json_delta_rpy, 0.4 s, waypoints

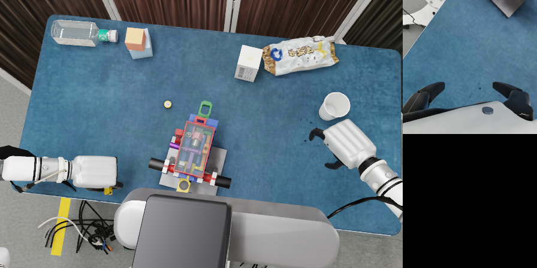R 392 -294 190, -14 30 -94, 80 59 7, 66, tips -9 58 131, -9 142 137, -15 88 81, -33 87 76, -52 92 73. L 234 243 80, -28 -11 -95, 25 -97 4, 20, tips -7 76 136, -5 120 143, 6 89 89, 23 90 84, 42 97 82. Camera 197 -20 1105, 21 3 -98, 13 -99 0

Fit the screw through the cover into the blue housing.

{"right": {"position": {"x": 15.1, "y": 59.8, "z": 2.6}, "rotation": {"roll": 7.0, "pitch": -8.3, "yaw": -0.6}, "grip": 0.62, "thumb": {"thumb_x": 0.0, "thumb_y": -0.2, "thumb_z": 0.0}, "index": {"index_x": 0.0, "index_y": 0.2, "index_z": 0.0}, "ring": {"ring_x": 0.0, "ring_y": 0.0, "ring_z": 0.1}}, "left": {"position": {"x": 25.6, "y": -35.6, "z": 46.5}, "rotation": {"roll": -6.6, "pitch": 0.1, "yaw": 6.8}, "grip": 0.00, "index": {"index_x": 0.0, "index_y": -0.1, "index_z": 0.0}}}
